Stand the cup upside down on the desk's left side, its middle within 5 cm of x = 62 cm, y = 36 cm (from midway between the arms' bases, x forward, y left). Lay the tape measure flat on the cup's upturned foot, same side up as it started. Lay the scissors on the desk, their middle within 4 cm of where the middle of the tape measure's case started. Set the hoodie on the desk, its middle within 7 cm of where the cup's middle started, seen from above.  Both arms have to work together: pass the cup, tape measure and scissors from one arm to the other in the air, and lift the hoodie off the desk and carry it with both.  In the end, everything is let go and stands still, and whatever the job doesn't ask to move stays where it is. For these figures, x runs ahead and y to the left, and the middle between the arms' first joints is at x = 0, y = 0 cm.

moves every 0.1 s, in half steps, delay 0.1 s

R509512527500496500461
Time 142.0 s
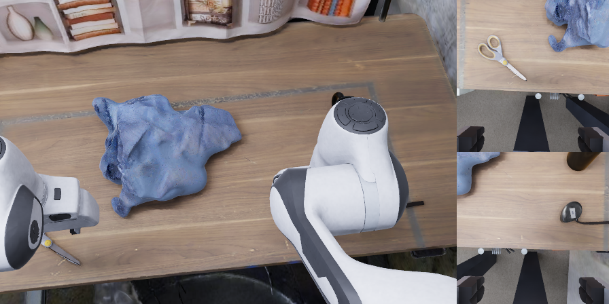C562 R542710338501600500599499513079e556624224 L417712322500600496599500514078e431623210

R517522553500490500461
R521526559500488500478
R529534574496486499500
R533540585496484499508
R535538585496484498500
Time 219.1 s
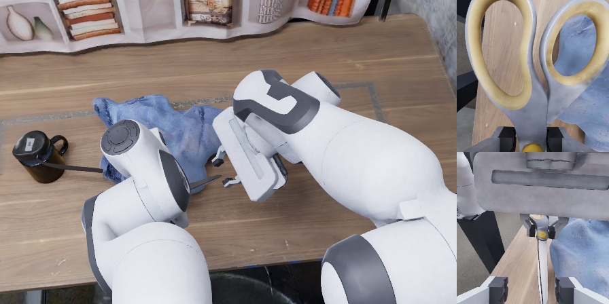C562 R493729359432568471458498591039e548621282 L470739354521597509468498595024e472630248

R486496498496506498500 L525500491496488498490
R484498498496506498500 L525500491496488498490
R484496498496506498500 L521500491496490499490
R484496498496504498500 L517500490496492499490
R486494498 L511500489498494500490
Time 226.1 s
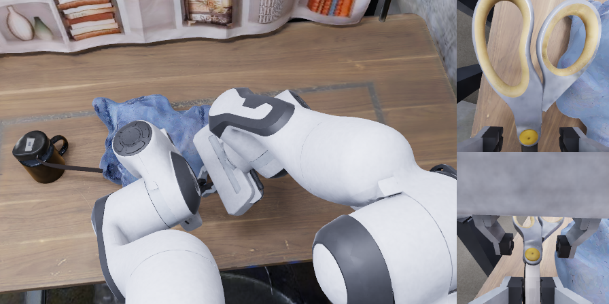C562 R482739356432566468458501591014e546624290 L475739353521597509462500593046e475632245

R500492502
R500492502 L494486497
R500492502 L490470497
R524508505 L481456493500496500500
R547526508 L473450487500494502500
R573534509500496498490 L464458483500490502500
R594538508500490498490 L458468481499488504500
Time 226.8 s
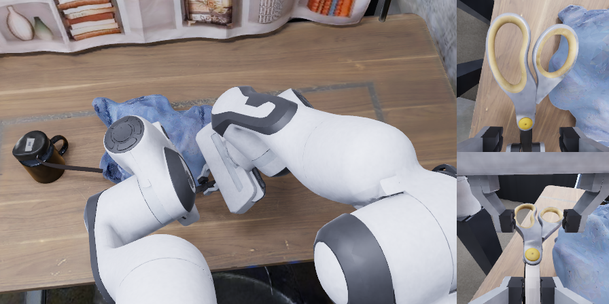C562 R484740357432567469459500591014e547624290 L473731354523596513460496592046e473631242

R594536504498488500490 L458480479499486504500
R595528500498486502490 L454492478499486504531
R593522500496484501490 L452500480499484504531
R587516501496482501490 L452504480502484502517
R588514503496482503490 L452512484504484502500
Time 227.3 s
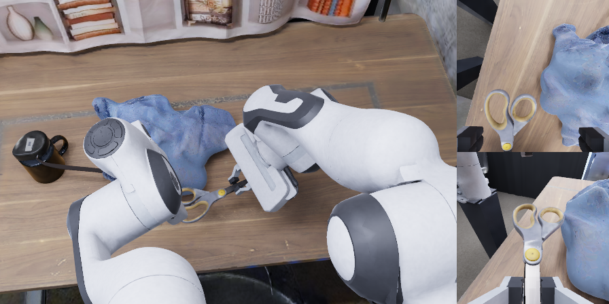C562 R502746360435569467454500589014e552625294 L466727353520596518453493588079e473631237

R590514505496482503490 L452518484506482501500
R588514505496482503490 L453522486506484501500
R590514507496482503490 L453526486506484501500
R592516508496482503490 L453528488508486503500
R588514507494482503490 L457530488508486503500
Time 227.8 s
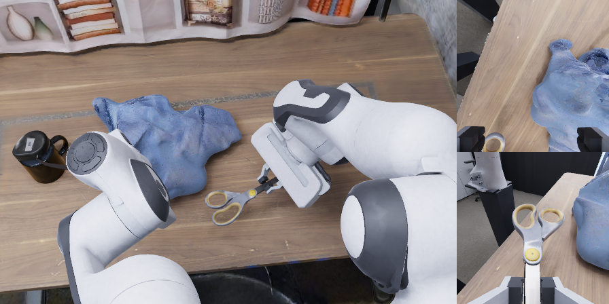C562 R518748361439569462447500585014e556627297 L458729352518595524443490582076e474632236

R590516505494482503490 L457534490508488503500
R592518506493482505490 L459540491508488503500
R588518507493484505490 L461542491506490501500
R590518507494482503490 L461546493506490501500
R592520508494482503490 L458548495506488501500
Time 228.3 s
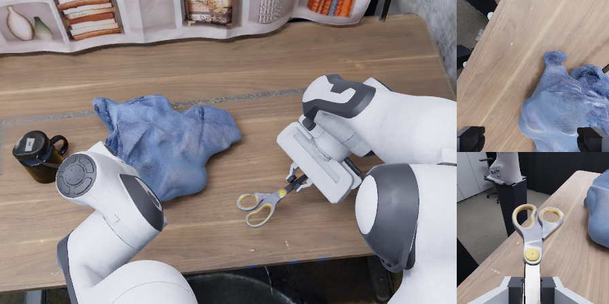C562 R535751363442569457440500580014e562630301 L451733351515594532435485575076e475632236

R588520507494482503490 L462548497506490501500
R588522507494482503490 L464550497504490499500
R592526506494482503490 L466550498504490499500
R588526505494484503490 L468548498504490499500
R588530505494484503490 L470550498506490499500
